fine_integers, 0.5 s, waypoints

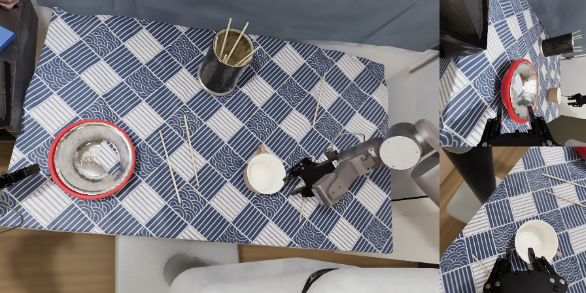R 235 -189 121, -17 46 -87, 87 48 9, 29. L 281 388 94, 48 -70 -53, 5 -58 81, 43. Camera 152 181 840, 23 -26 -94, -6 -97 25
23469,-18885,12058,-13532,-23563,-4523,2939,28137,38809,9445,21525,3350,5176,4301

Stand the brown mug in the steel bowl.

23070,-18829,11597,-13341,-23648,-4342,2846,28165,38827,9454,21514,3350,5194,4285
